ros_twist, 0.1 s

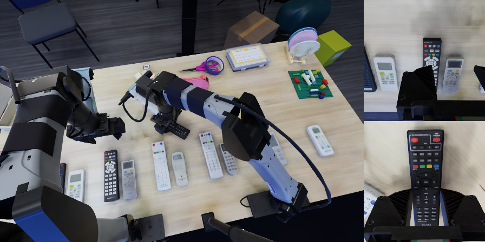R 349 72 15, -1 -1 -100, 72 -70 0, 44. L 297 287 129, -1 0 -100, 0 -100 0, 74. Camera 71 74 661, 40 -8 -91, -19 -98 0

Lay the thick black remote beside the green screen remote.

right_twist: {linear: {x: -0.013, y: -0.025, z: 0.190}, angular: {x: 0.22, y: -0.17, z: -0.06}}
right_gripper: {position: 0.000}
left_twist: {linear: {x: 0.000, y: 0.000, z: 0.000}, angular: {x: 0.00, y: 0.00, z: 0.00}}
left_gripper: {position: 0.075}
